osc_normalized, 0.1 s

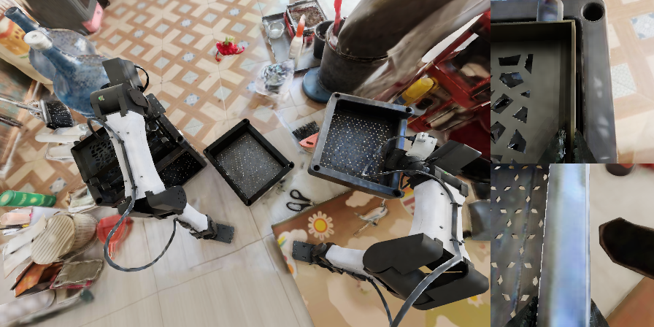R 412 -434 174, 68 -12 -73, -18 -98 0, 30. L 365 465 330, 35 52 -78, 78 -62 -7, 7. Camera 89 16 777, 31 15 -94, 19 -98 -10

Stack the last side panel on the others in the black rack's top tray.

[0.024, 0.058, 0.001, -0.001, 0.007, 0.037, 1.00, 0.004, 0.002, -0.015, 0.005, -0.003, -0.001, 1.00]
